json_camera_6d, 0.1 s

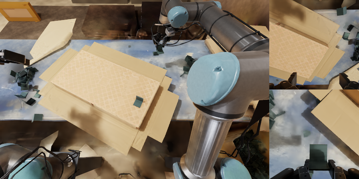R 170 -292 809, -1 48 88, -97 22 -13, 42. L -435 -100 447, 0 3 100, -100 -3 0, 88. Camera 758, 1 -47 -88
{"right": {"position": [0.170, -0.292, 0.809], "rotation": [0.255, 0.850, -0.461, -0.967, 0.221, -0.128], "gripper": 0.042}, "left": {"position": [-0.435, -0.100, 0.447], "rotation": [-0.032, 0.999, -0.028, -0.999, -0.032, 0.000], "gripper": 0.088}}

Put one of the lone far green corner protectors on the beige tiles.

{"right": {"position": [0.168, -0.294, 0.805], "rotation": [0.256, 0.852, -0.457, -0.967, 0.222, -0.128], "gripper": 0.017}, "left": {"position": [-0.435, -0.100, 0.447], "rotation": [-0.032, 0.999, -0.028, -0.999, -0.032, 0.000], "gripper": 0.088}}
